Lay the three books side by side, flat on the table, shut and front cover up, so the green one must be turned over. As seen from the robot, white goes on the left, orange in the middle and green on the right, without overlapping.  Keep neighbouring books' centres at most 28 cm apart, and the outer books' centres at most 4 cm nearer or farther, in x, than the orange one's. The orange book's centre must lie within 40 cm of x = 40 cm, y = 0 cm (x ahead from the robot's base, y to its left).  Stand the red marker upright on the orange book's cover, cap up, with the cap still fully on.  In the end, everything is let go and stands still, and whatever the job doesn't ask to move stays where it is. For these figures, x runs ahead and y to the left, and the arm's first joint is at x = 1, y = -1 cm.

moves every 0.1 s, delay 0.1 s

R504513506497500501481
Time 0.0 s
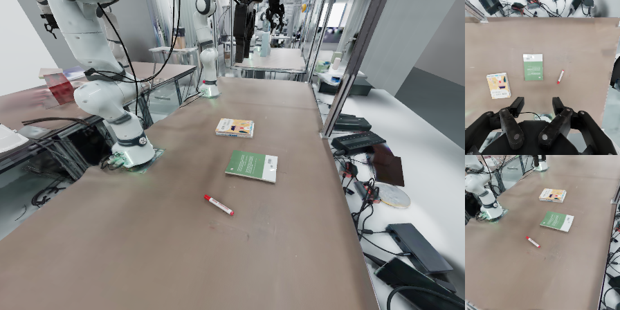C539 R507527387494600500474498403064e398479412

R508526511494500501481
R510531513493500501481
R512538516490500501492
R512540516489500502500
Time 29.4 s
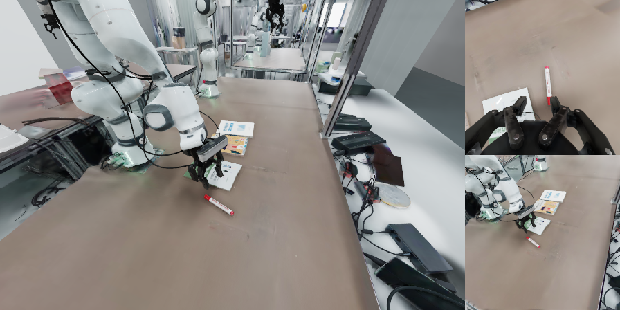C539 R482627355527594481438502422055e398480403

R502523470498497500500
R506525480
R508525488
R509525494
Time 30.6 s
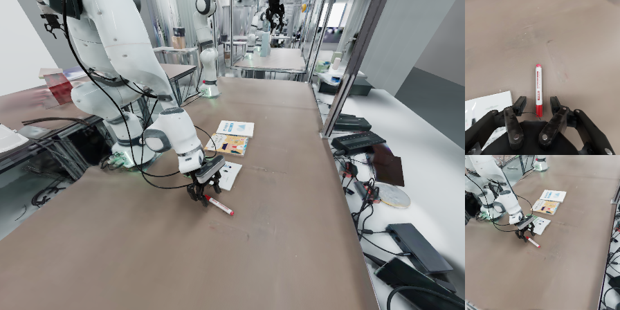C539 R480642348528594481441501419055e412488393

R506508494
R506505495
R506504495
R506503495
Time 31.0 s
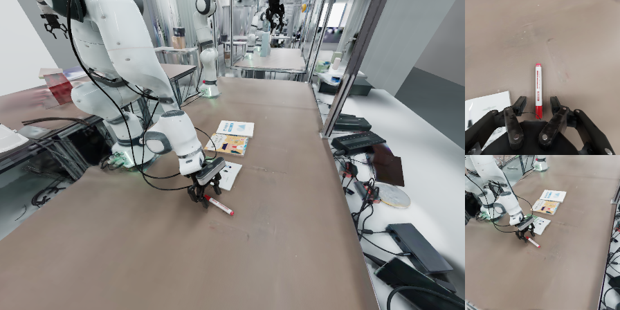C539 R480644348528594481441501419055e414489392

R506503495
R505503496
R504503497
R502502499
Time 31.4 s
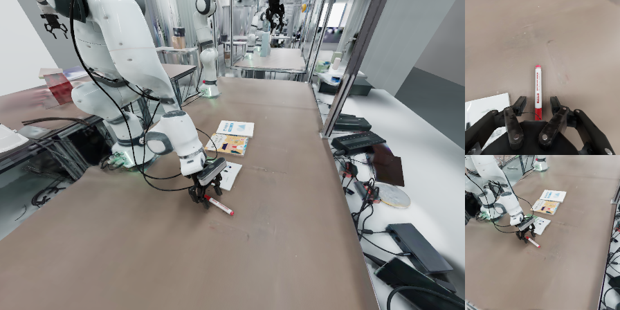C539 R481644347528594480442500419055e415490393

hold
hold
hold
hold
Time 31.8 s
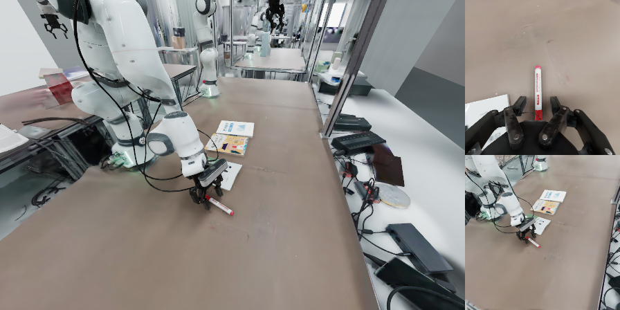C539 R482645346528594480441500419055e416490392

R499499500500500500460
R499499500500500500460
R499499501500500500460
R499499501500500500460
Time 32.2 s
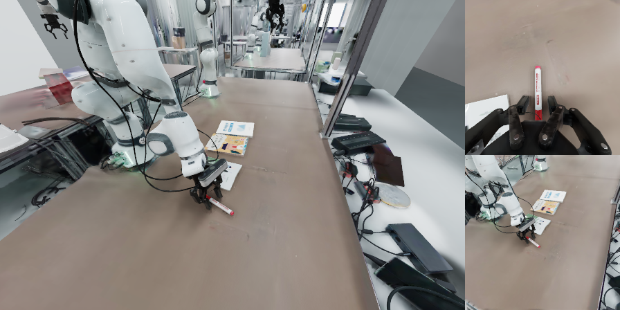C539 R482645346528594480441500419044e416490392

R499499501500500500467
R499499501500500500479
R499499501500500500486
R499499501500500500486
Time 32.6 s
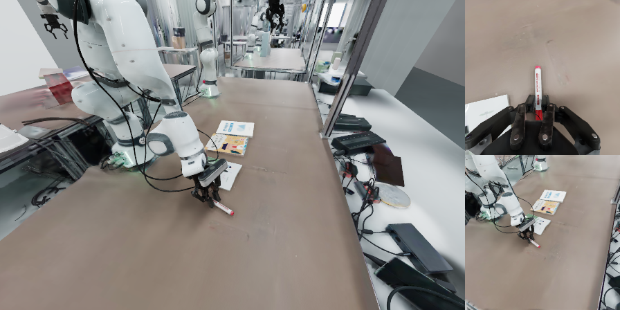C539 R482645346528594480441500419015e416490392

R499499501500500500486
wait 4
R499485502
R500472503
R499456508508504503490
R498451510512507505490
R497452511514508505490e441473511
R495445513517509507490e446474524
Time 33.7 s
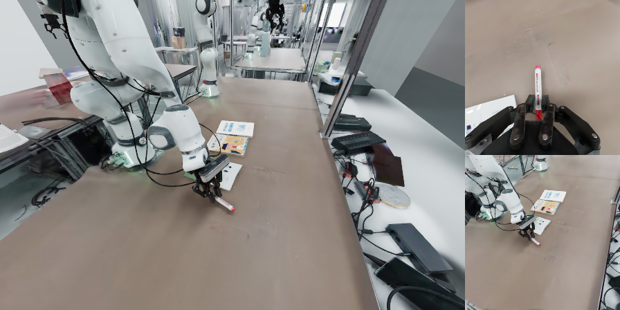C539 R483639349526595483438503422015e409486394

R495441517520510508490e455476537
R500440527521510508490
R505443534521510507490
R507452540521510507490
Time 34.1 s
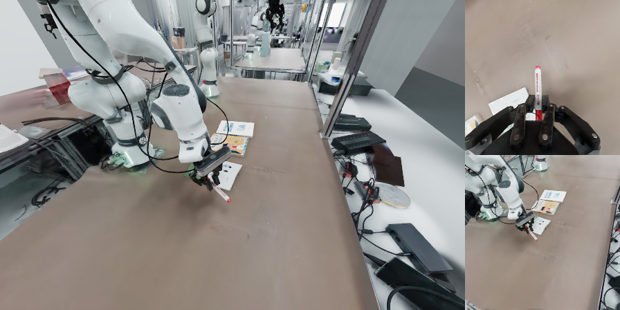C539 R481627353518598499428512431015e398480400

R507460543521511507490
R508469544521512507490
R510474544520512507490
R509480533515509505490
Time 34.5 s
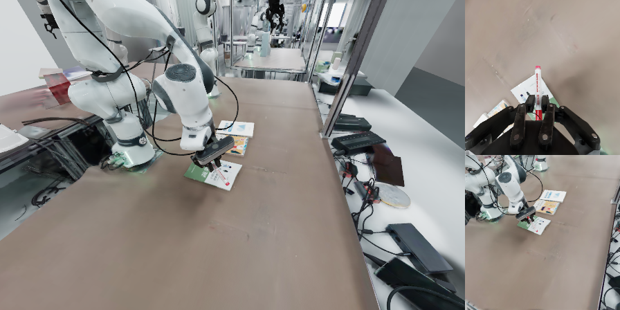C539 R482614368511597521419521446015e393478408

R510482534515509505490
R510483537516510505490
R509485532513508505490
R510487534514508505490
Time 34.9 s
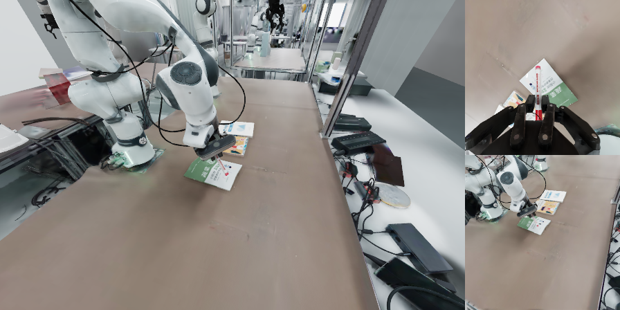C539 R483611378509594534413524456015e393478408

R511487538516509505490
R510489532514508504490
R511491534515509505490
R512492538517510506490
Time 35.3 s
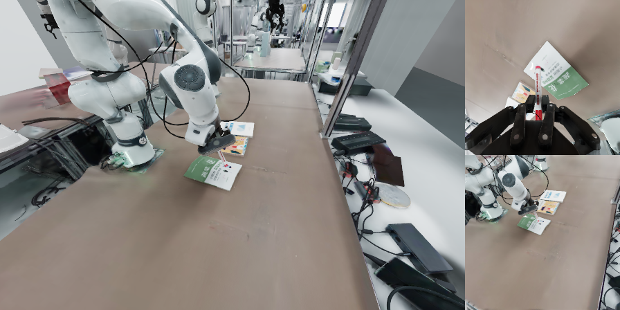C539 R484608391508587548408525469015e393478409

R511494532515508505490
R512496535516508506490
R512497538518509506490
R511498533515508505490
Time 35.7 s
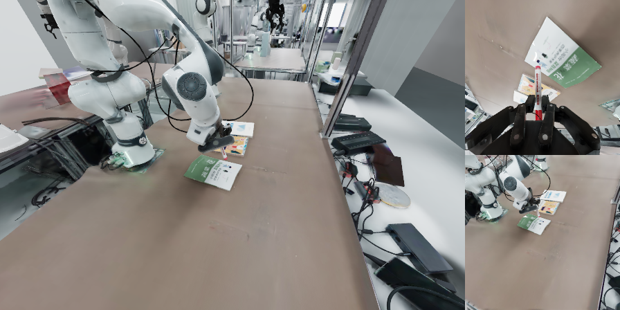C539 R485606402509580560405524482015e394478408

R511499536516508506490
R510499539517509506490
R509499534515508505490
R509500536516508506490
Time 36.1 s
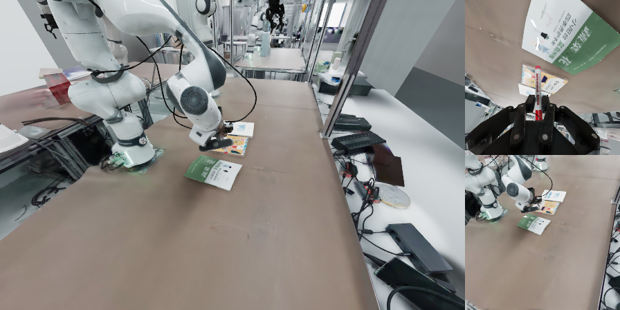C539 R487606413511570570402521495015e397479406

R509500540518509506490
R509499534515508505490
R509502537516508506490
R510502540518509506490
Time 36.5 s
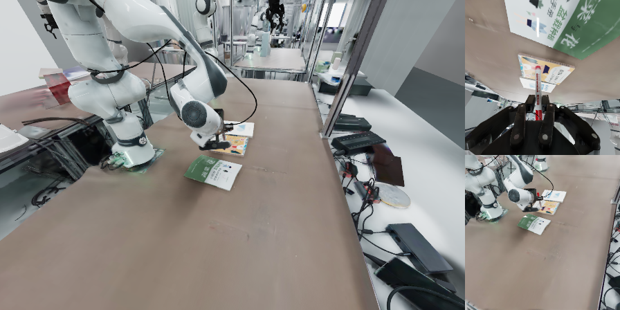C539 R488607423515561578402517505015e399480404

R509501534515508505490
R509505535516508505490
R510506534516508505490
R510506532515508505490
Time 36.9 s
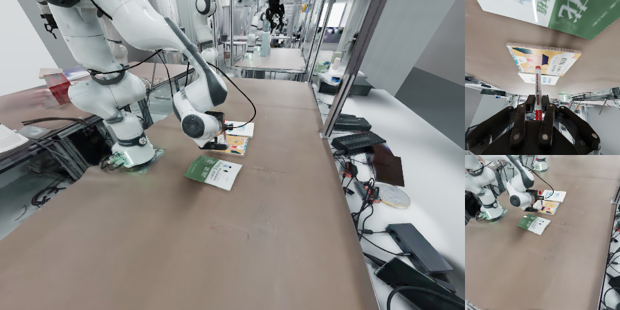C539 R489608434520548585402509518015e402482401

R509510527512505504490
R509513521509504502490
R510513515506503500490
R511512512505502499490
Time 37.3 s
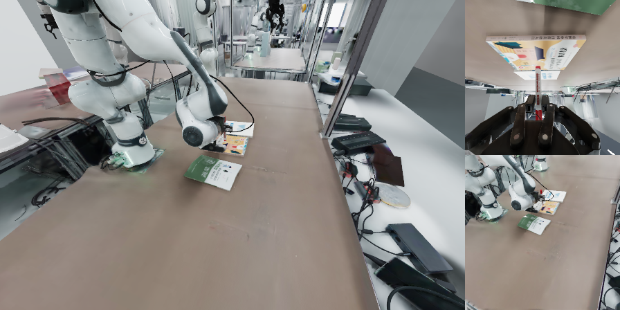C539 R489612442523540589403501525015e407484396

R510510510504501498490
R510508509503501498490
R511506508503501497490
R512505508502500497490
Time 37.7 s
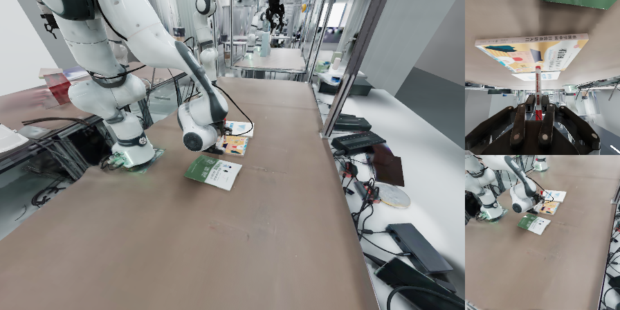C539 R489615445524537590404498526015e410487393

R512505508502500497490
R512503507502500497490
R513501505502500497490
R513499503502500497490
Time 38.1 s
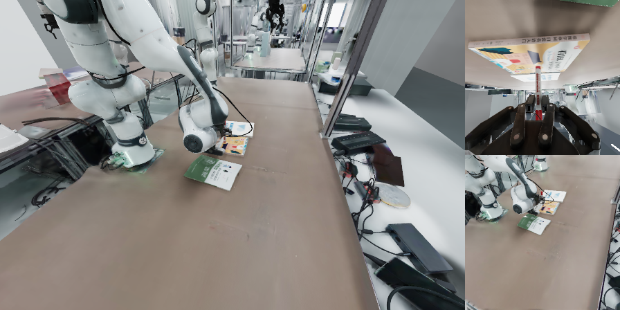C539 R488618446524536590404497527015e412488392

R513498502501500496490
R513497502501500496490
R513497502501500496490
R511498501501500497490
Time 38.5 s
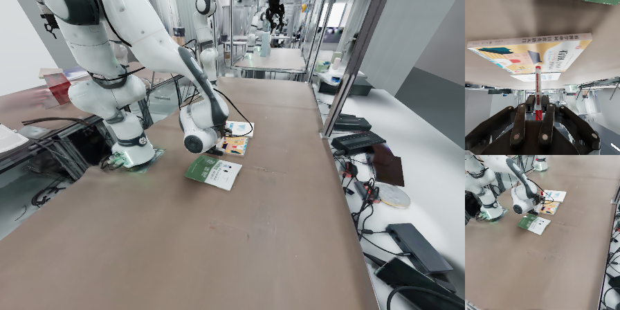C539 R489618447524536590404498527015e412488391

R508499500
R504499499
R501499498
R500499498
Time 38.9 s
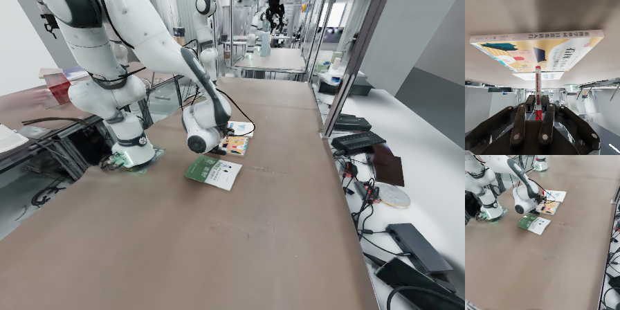C539 R492617447525535590404500527015e413490390

R499499499
hold
R498499501
R498499501
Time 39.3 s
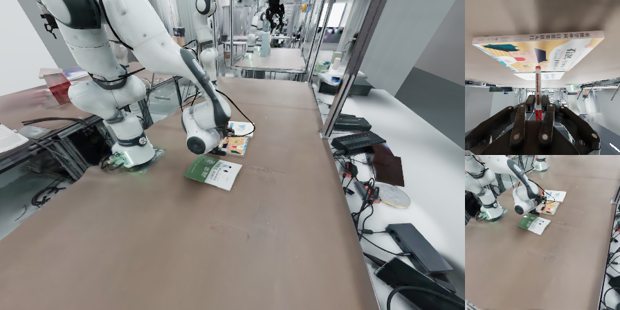C539 R492617447526534590404500527015e413490389

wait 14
R500502499
R500505499501500500490
R500506499
R500509499
R500512499
R501511499
R501513499
R502515500
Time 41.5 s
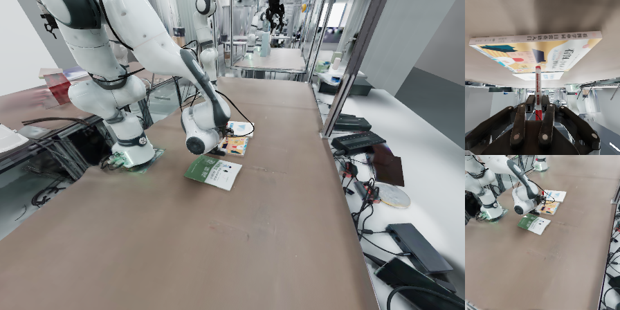C539 R491618447525534591404500527015e413490389

R502518500
R502519500
R503520500
R504520500
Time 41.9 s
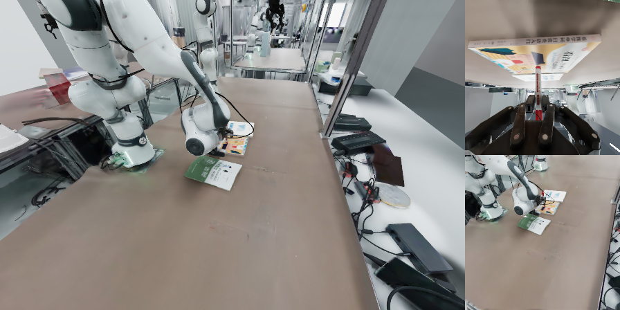C539 R491620447525534590404500527015e414491388

R505520500
R506519500
R500500500
hold
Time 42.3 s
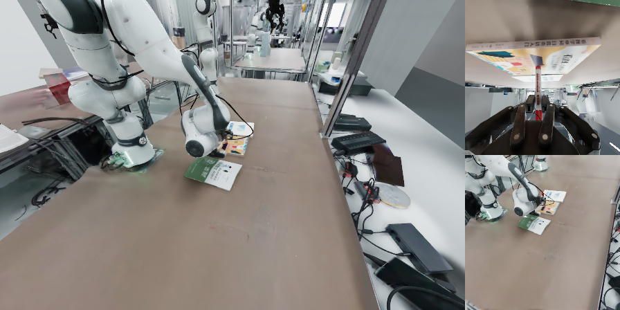C539 R490621447526534591404499527015e415492387

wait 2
R500500500500500500540
R500500499500500500540
R500500499500500500540
R499500498500500500540
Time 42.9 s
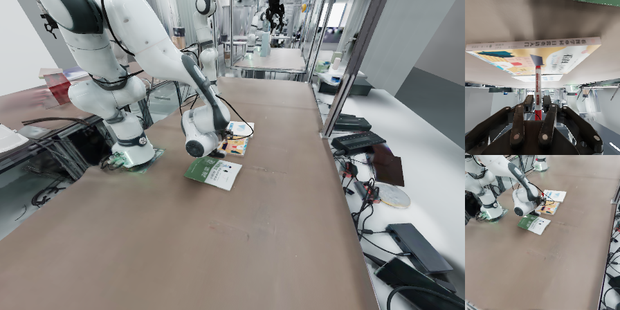C539 R490621447526534591404499527027e415492387

R498499492500500500534
R496498487500500500525
R493494475500500500516
R488492465500499500507
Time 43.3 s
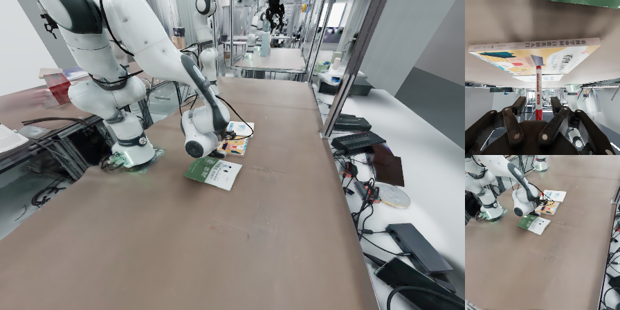C539 R491620446526533591404499528061e414491387

R485483459
R485475457
R486462462
R487452468498499503500
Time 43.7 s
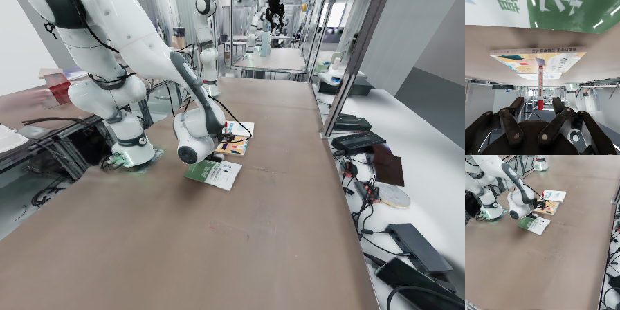C539 R488615435527531591404501529065e410489387

R489463480497499503500
R490479490497498503500
R490494497497498504500
R490502500498498504500
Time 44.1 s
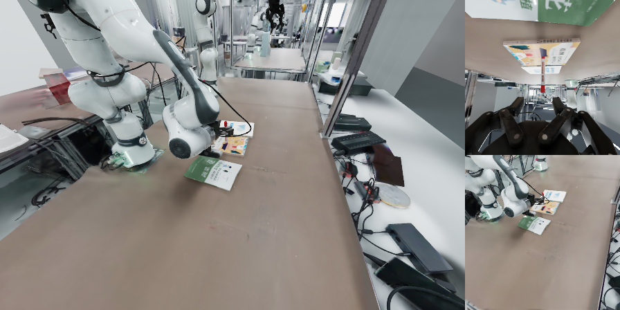C539 R487604428528531591404502529065e403484393

R492505500499498504500
R494505500500498503500
R497504499
R499503498
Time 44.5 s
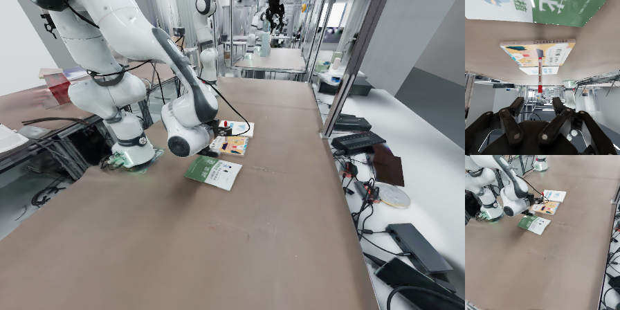C539 R485604429526533591404501528065e402483394

R501502498
R502501498
R502501499
R503501499
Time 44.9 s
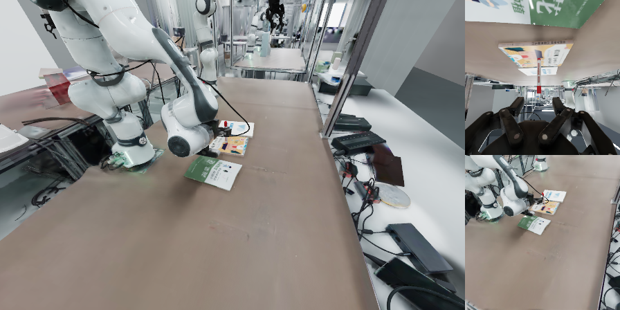C539 R484604428526534591404500527065e402483394

R503501499
R503501499
R502501500
R502501500
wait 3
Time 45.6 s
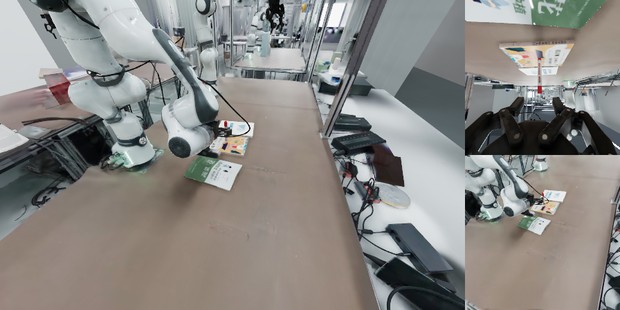C539 R485605428526533591404499527065e402484394

hold
hold
hold
hold
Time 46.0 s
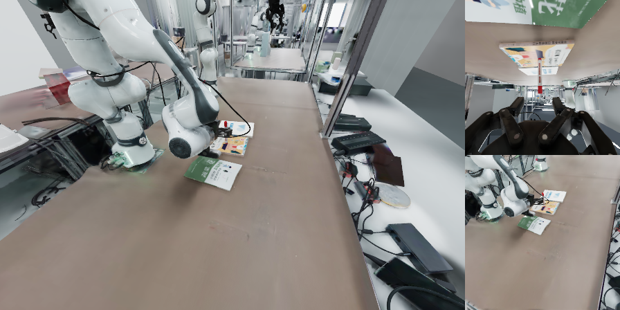C539 R485605428526533591404499527065e402484393

hold
hold
hold
hold
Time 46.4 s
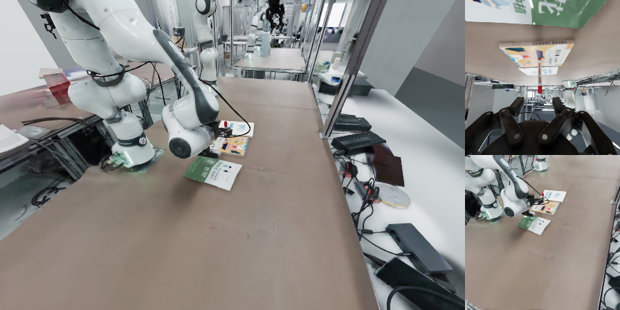C539 R485605428526533591404499527065e402484393

hold
hold
hold
hold
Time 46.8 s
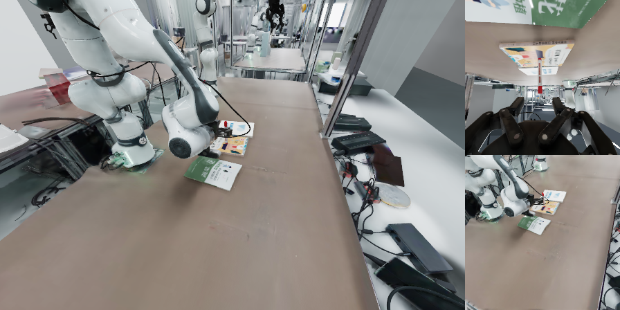C539 R485605428526533591404499527065e402484393

hold
hold
hold
hold
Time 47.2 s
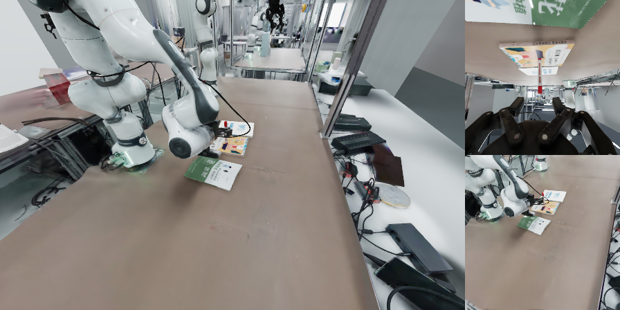C539 R485605428526533591404499527065e402484393

done
